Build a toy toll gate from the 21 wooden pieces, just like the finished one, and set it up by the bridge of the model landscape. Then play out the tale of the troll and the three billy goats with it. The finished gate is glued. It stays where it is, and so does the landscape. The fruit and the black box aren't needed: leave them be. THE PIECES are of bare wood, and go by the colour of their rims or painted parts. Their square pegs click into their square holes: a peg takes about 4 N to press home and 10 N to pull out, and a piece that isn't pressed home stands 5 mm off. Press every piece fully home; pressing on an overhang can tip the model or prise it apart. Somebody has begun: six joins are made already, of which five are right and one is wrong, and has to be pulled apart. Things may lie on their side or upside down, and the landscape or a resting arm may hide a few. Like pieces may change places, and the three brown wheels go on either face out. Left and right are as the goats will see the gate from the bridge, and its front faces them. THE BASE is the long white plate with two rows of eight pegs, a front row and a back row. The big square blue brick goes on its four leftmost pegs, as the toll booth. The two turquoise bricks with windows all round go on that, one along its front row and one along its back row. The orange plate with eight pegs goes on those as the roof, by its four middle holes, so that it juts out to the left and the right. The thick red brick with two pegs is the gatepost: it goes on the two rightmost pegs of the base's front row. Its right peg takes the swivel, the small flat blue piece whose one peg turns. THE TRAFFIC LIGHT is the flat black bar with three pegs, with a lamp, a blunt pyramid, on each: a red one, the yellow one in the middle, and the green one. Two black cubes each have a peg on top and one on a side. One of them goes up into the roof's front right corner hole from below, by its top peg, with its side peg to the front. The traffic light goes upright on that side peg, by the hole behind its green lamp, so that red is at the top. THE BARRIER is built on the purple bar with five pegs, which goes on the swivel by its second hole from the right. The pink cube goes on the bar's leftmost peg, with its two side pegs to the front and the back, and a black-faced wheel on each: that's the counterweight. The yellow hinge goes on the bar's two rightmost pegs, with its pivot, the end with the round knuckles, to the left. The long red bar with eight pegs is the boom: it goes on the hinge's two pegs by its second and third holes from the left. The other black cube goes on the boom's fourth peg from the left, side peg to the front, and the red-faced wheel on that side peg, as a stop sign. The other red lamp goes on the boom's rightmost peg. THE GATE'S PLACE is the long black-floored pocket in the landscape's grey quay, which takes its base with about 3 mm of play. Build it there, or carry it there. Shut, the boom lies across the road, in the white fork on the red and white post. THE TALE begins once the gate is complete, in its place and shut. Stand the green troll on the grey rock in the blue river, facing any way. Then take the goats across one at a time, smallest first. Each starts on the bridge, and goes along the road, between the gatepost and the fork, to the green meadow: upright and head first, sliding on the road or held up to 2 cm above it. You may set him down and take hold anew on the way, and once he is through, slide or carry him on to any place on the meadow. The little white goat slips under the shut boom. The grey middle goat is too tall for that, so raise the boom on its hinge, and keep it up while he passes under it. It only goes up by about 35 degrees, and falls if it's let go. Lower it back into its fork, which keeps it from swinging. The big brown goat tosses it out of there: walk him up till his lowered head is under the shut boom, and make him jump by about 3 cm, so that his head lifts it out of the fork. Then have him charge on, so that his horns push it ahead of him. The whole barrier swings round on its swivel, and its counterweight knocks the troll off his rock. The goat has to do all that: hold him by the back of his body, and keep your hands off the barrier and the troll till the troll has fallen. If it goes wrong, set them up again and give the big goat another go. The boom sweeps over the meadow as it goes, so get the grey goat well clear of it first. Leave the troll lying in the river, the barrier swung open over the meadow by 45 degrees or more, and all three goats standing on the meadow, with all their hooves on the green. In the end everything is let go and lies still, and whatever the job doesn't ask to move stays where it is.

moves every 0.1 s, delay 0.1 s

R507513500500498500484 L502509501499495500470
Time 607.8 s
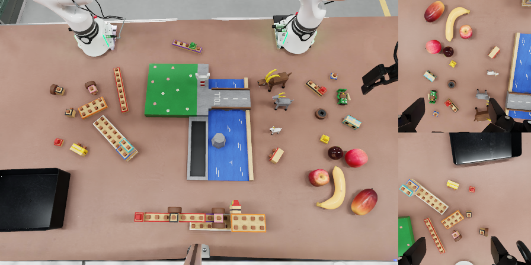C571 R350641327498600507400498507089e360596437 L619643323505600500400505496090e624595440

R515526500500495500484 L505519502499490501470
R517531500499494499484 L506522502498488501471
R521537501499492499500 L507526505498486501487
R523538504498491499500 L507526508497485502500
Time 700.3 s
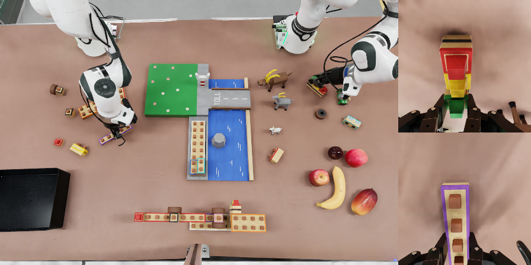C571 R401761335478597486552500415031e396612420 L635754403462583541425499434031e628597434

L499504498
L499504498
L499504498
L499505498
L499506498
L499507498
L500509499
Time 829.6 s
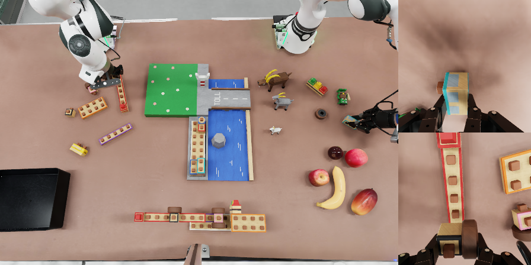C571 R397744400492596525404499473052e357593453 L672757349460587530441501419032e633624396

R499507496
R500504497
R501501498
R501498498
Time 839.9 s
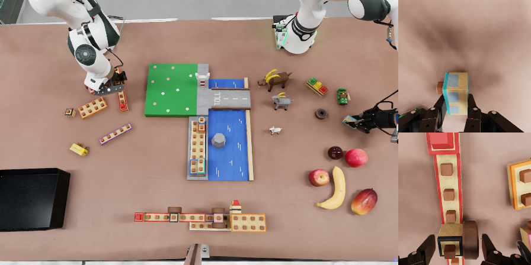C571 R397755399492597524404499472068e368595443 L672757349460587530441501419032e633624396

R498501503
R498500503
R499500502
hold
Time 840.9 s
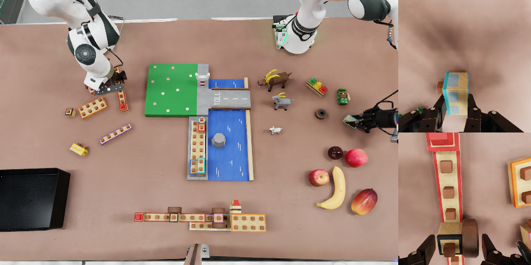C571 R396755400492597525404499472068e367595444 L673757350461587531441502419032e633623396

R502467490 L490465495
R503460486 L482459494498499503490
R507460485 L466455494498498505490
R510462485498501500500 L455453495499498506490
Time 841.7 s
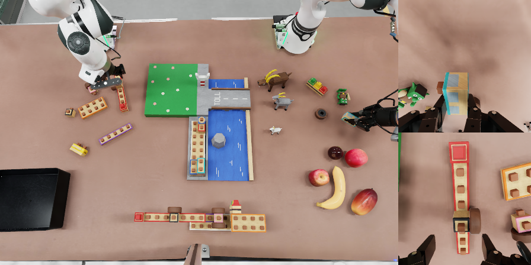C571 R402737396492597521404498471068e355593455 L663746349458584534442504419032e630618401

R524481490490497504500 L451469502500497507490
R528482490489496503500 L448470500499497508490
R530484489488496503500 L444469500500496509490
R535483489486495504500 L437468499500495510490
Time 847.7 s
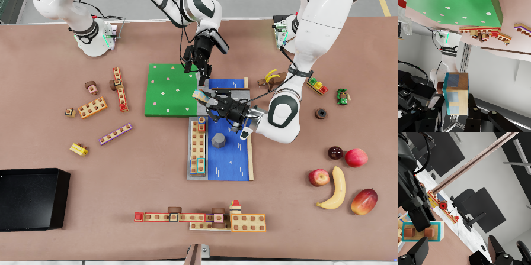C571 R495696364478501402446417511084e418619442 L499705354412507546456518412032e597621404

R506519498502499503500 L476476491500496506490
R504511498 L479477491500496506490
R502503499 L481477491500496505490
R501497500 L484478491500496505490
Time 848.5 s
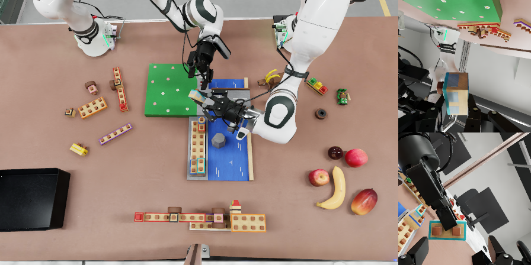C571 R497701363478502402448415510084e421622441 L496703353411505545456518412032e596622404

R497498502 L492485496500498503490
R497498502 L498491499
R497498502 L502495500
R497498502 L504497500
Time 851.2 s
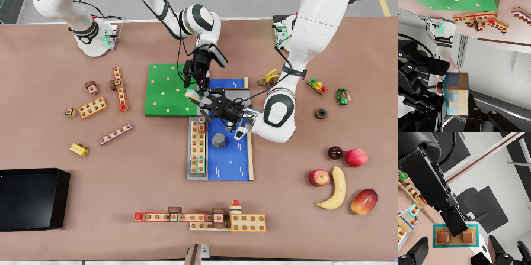C571 R493701353477502403448415510084e419621439 L494699352410502543458517411032e596621405

R505499488
R506499489
R506499490
R506499492
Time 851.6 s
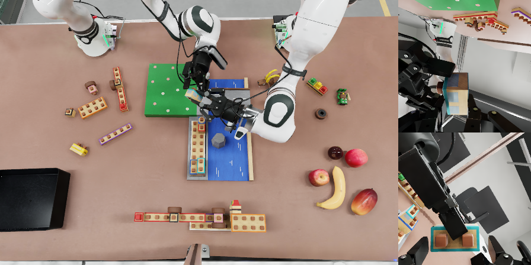C571 R492701351477502403448415510084e419621438 L494699352410502543458517411032e596621405

R507499494
R507499495
R507499495
R506500495
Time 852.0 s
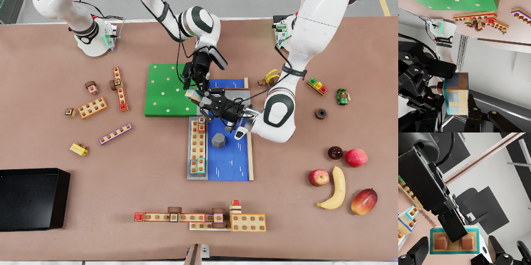C571 R493701351478502403448415511084e419621438 L494699352410502543458517411032e596621405

R504502496
R503503498
R502504500
R502504501
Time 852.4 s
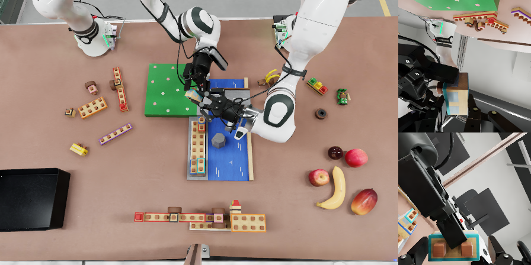C571 R493700349478501402447416511084e419621437 L494699352410502543458517411032e596621405

R502503501
hold
hold
R499498500
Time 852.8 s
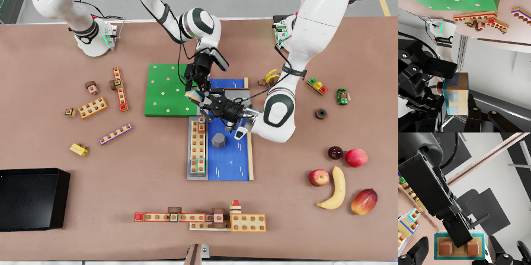C571 R494702350479502402448415510084e420622437 L494699352410502543458517411032e596621405

R498497500
R498498501
R498498501
R498498501
R498498501
R499499501
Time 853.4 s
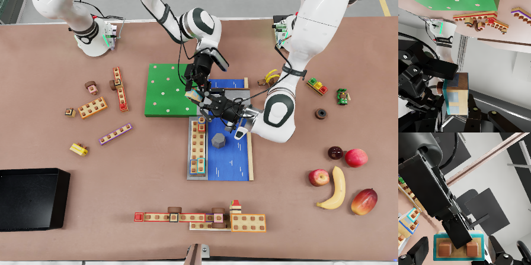C571 R494701349478501402448415510084e420622437 L494699352410502543458517411032e596621405

hold
R499500501500500500460
R499500501500500500460
R499500501500500500460
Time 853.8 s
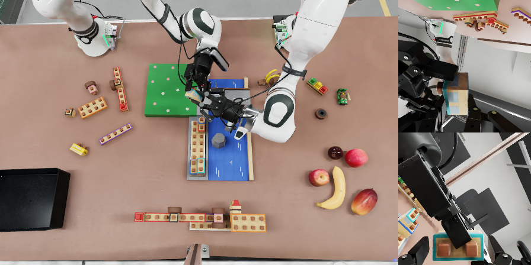C571 R494701349478501402448415511074e420622437 L494699352410502543458517411032e596621405

R499500501500500500460
R499500501500500500460
R499500501500500500460
R499500501500500500460
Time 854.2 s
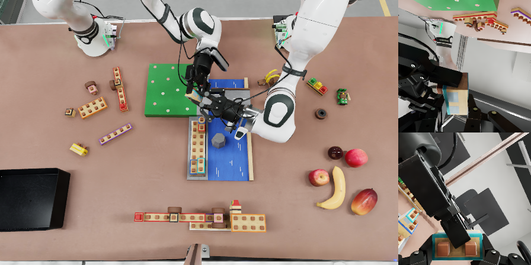C571 R494701349478501402448415511064e420622437 L494699352410502543458517411032e596621405

hold
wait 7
L500500500500500500517
L500500500500500500517
L500500500500500500517
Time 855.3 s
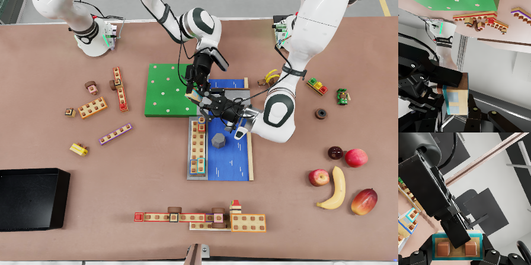C571 R494701350478501402448415511064e420622437 L493699352410502543458516411035e596621405

L500500500500499500510
hold
hold
hold
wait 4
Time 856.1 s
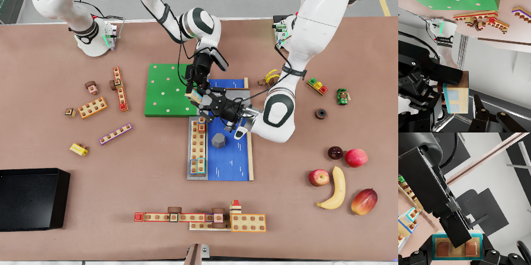C571 R494701350478501402449415511064e420622437 L493699352410502544457517411049e596621405

L506500495
L513499492
L519498490
L523497489
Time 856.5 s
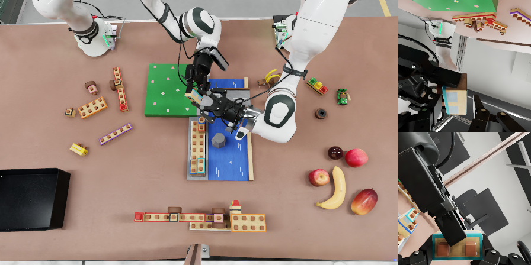C571 R494701350478501402448415511064e420622437 L495700351409503542459517410049e596621405

L527496492500501500500
L530495494
R500506490506498500490 L539494497498503496500
R500510481511497501490 L547493500496504492500
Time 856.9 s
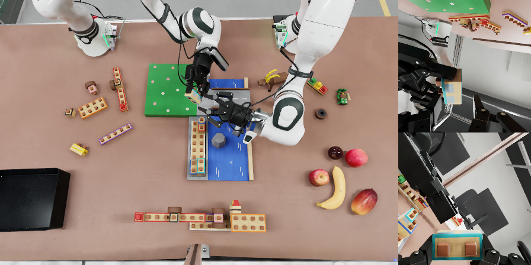C571 R494701350478501402448415511064e419622437 L501699346408503540461517409049e598621404

R499510479512497501490 L543492504496504492500
R496508476514497502490 L546488506496504490500
R495509477516496503490 L548488508496504488500
R495511478518495503490 L551489508495504485500
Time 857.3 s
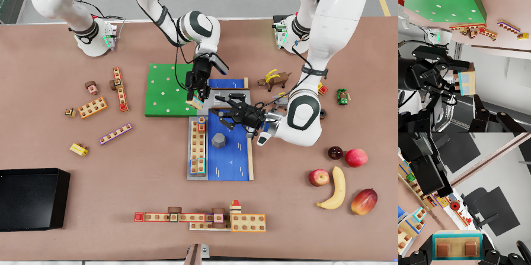C571 R495704343482511402447415500064e417620434 L512698344409511540462514409049e602617406

R494508485514496503490 L540491507497503487500
R493508486514496503490 L541492507497502486500
R494509486515495504490 L543493507497502484500
R496511484517494504490 L549494507496502482500
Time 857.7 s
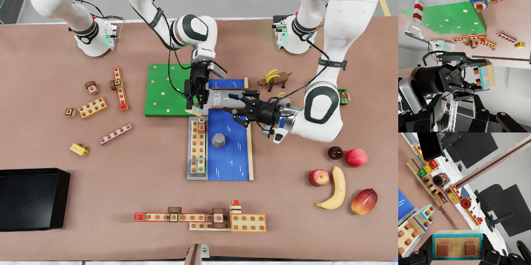C571 R494706337486524404448416486064e412617431 L524695344411522540462512408049e607611412

R495508487513496504490 L539494506498501485500
R495507486514495503490 L541493505497500484500
R496509486515494503490 L544494506496501482500
R497511485517493503490 L548494506495501481500
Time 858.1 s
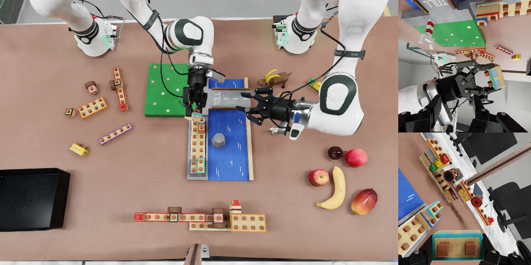C571 R494708332490537408451418472064e408615429 L535693344415535538463512408049e611606418

R497510481517493503490 L552491505495501480500
R497509480518492503490 L553490505494500479500
R499508480517492503490 L552491505494500479500
R501508479517492502490 L552491504494499480500
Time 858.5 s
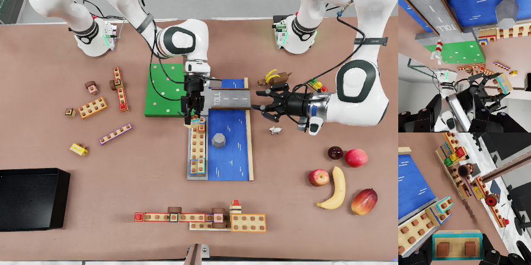C571 R492712327495552415454423455064e404614426 L549691343422551536465511407049e616601425

R502508480517491502490 L552491504494499480500
R504509480517491502490 L553491504494499480500
R504510480516491502490 L554491503494499480500
R505511479516490501490 L554490503494499480500
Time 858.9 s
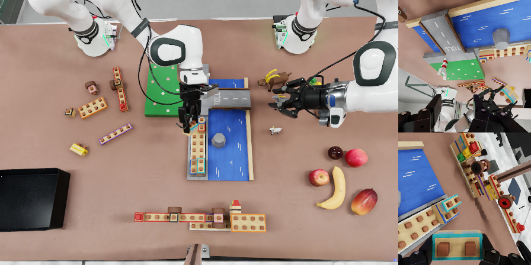C571 R491713321500566425459432440064e400614422 L564688343431565531467510406049e620598432

R507514479516490501490 L555490502494499480500
R508514483512492500490 L541492502496499484500
R509516481513492500490 L542492501496499485500
R510518480515491500490 L546493501495498484500
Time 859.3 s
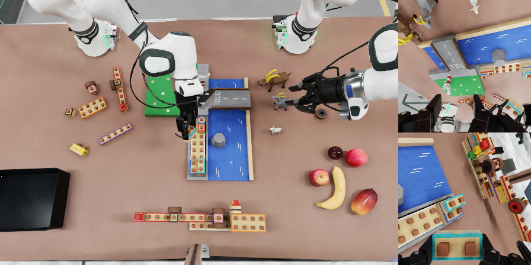C571 R490714316505576435464441428064e397615417 L576685344441576527467508406049e624595439

R510518480516490500490 L547494500495498484500
R509518473518488499490 L550491500495498485500
R508520468520487497490 L552489500496498485500
R508523465522485497490 L541491500497497488500
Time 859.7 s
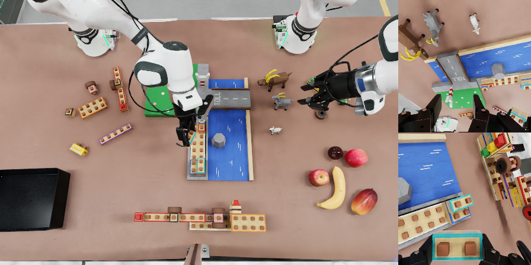C571 R490717312510585449471453417064e395619411 L587684344449583523468507406049e627594443

R507525462524485497490 L528493500498497491500
R507528462524485496490 L518496501500498493500
R509529462525485495490 L513499501500498493500
R510523471518490495490 L513500500500498493500
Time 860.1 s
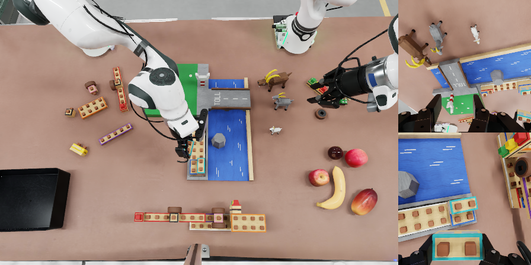C571 R489722304516594470484473405064e393629400 L593682344452585521469506405049e629594446

R510525475517491494490 L513499500500498493500
R509525481516492494490 L510498500500498494500
R507523484515491495490 L506497500500499496500
R506522486512494495490 L502497499
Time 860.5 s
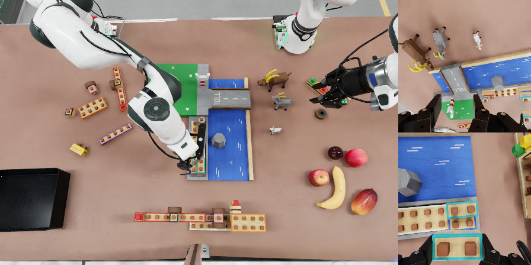C571 R490728298521597487492488401064e395643392 L596682344456587521470508405049e629594446

R505521489509496495490 L501498499
R505520493507497496490
R503517496506497497490
R501514497505498497490
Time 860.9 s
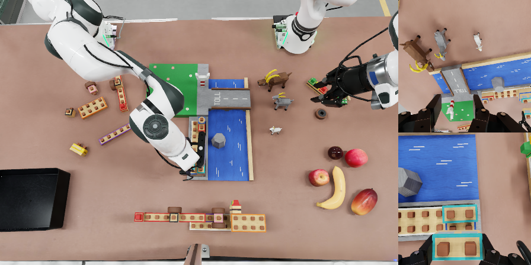C571 R492734295523597494496494400064e398654389 L596682344457588520471508405049e629594447

R499513498505498497490e503522496
R497514498505498497490
R496512498505498497490
R496509498505499497490
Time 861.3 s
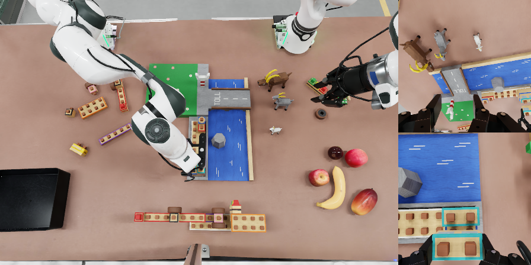C571 R493736295523597495497496400064e400657389 L596682344457588520471508405049e629594447

R497507498504499497490
R497505498504499497490
R497505498504499498490
R497505498504499498490
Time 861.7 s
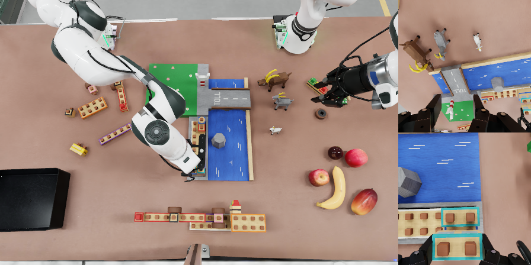C571 R493737295524597496498497400064e400659389 L596681344457588520471508405049e629594447

R497505497503499498490
R498504497
R499502498
hold
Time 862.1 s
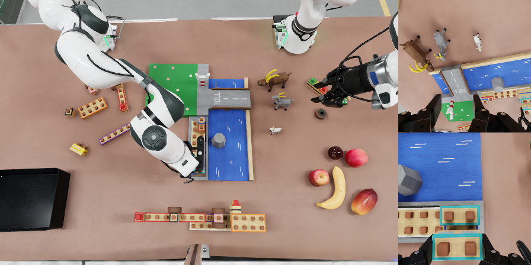C571 R492739295525597499499499400064e400662388 L596682344457588520471508405049e629594447

R500497501
R499496501
R499498501
R498499501
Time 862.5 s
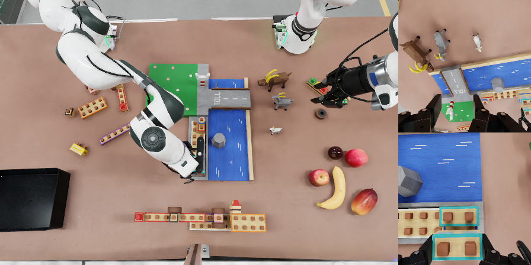C571 R492739294526597499498500400064e401663388 L596682343458588520471508405049e629594446

R498499501
R498499501
R498499501
R498499501
R500503501
R501506500500500500490
R501507500
R502510500
R502513500
R502514499
R504515498
R505514497
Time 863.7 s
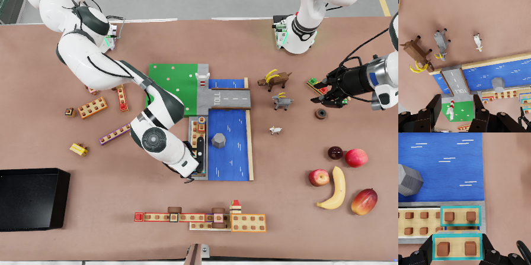C571 R492740295525597501499501400064e401664388 L596682344457588521471508405049e629594446

R505511496e504509501
R506508495e504508501
R506506495
R506505494e504507501
